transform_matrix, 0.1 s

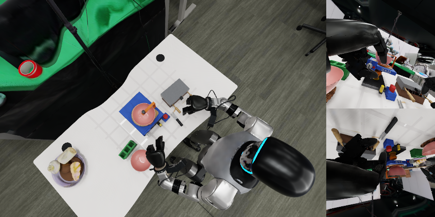R 254 -94 102, 23 48 -84, 59 62 52, 32, tips -9 68 128, -1 110 126, -44 51 62. L 271 109 147, 37 -73 -57, -47 38 -79, 34, tips -15 -66 126, -15 -110 126, -52 -48 59. Camera 248 129 950, 15 -19 -97, -80 -61 0
right matrix: -0.777 0.585 0.233 0.254 0.615 0.622 0.485 -0.094 0.139 0.520 -0.843 0.102; gripper: 0.032; thumb: -0.009 0.068 0.128; index: -0.001 0.110 0.126; middle: -0.044 0.051 0.062
left matrix: -0.800 -0.475 0.367 0.271 -0.564 0.384 -0.731 0.109 0.206 -0.792 -0.575 0.147; gripper: 0.034; thumb: -0.015 -0.066 0.126; index: -0.015 -0.110 0.126; middle: -0.052 -0.048 0.059

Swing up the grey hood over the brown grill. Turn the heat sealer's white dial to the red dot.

right matrix: -0.772 0.454 0.445 0.270 0.584 0.782 0.217 -0.116 -0.249 0.428 -0.869 0.102; gripper: 0.029
left matrix: -0.811 -0.285 0.511 0.283 -0.562 0.621 -0.546 0.120 -0.161 -0.730 -0.664 0.142; gripper: 0.031; index: -0.015 -0.111 0.126
